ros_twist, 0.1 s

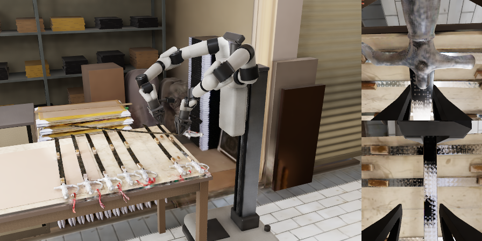R 404 -20 162, -32 1 -95, 1 100 0, 44. L 302 -2 84, 24 0 -97, 1 100 0, 23. Camera 934 1689 819, -33 -88 -34, -94 35 0

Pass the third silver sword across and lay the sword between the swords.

right_twist: {linear: {x: -0.030, y: -0.134, z: 0.015}, angular: {x: 0.07, y: -0.20, z: 0.03}}
right_gripper: {position: 0.045}
left_twist: {linear: {x: 0.000, y: 0.000, z: 0.000}, angular: {x: 0.00, y: 0.00, z: 0.00}}
left_gripper: {position: 0.001}
